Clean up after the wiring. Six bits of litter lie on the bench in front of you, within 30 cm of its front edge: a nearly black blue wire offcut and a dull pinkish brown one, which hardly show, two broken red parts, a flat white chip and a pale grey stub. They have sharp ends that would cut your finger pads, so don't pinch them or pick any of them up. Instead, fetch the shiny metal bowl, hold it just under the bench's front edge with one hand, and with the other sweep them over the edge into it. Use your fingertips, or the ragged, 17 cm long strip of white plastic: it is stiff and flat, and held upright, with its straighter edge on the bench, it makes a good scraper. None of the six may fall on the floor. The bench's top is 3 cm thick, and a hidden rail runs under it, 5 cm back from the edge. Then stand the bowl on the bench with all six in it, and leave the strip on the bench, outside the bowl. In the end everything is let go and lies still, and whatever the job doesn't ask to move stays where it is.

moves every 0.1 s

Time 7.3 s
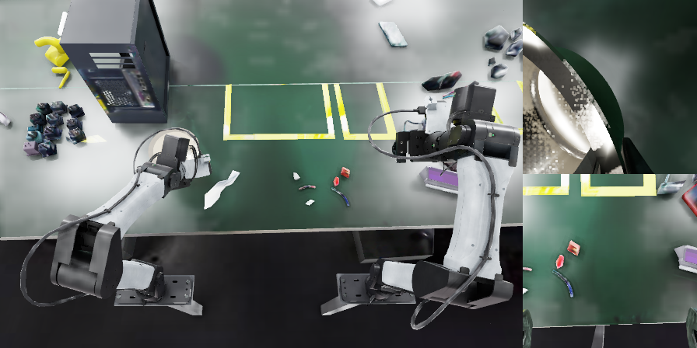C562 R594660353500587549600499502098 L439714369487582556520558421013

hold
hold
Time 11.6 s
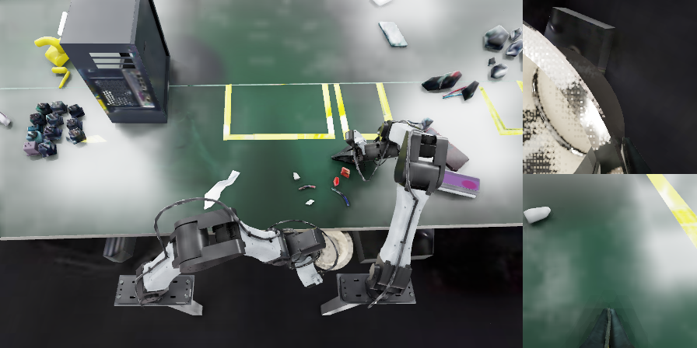C562 R564732389409541505508505600000 L543749313551585515421553468013

R501507498499499497500
R502507497499499497500
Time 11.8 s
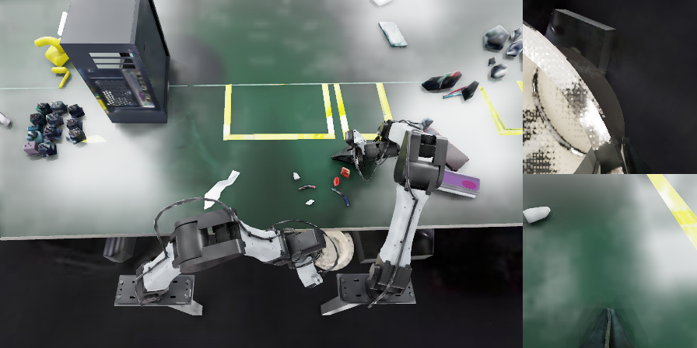C562 R564732390409541505507505600000 L543749312551585515421553469013

R502506497499499497500
R502506497
R502506497
R502506497
R502506497
R499506490499499497500 L503500499
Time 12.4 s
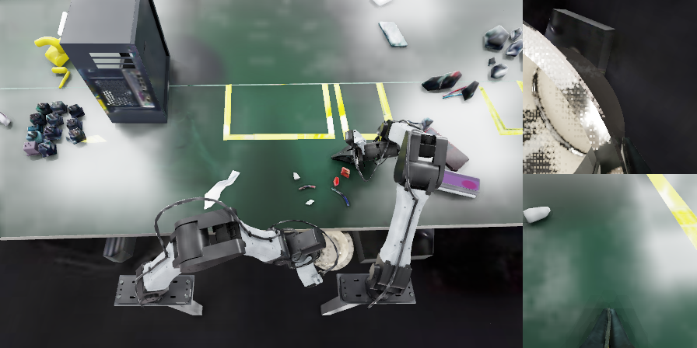C562 R564732390409541505507504600000 L543749312551585515421553469013

R497506482499499497500 L506500497
R494505472498499497500 L505499497
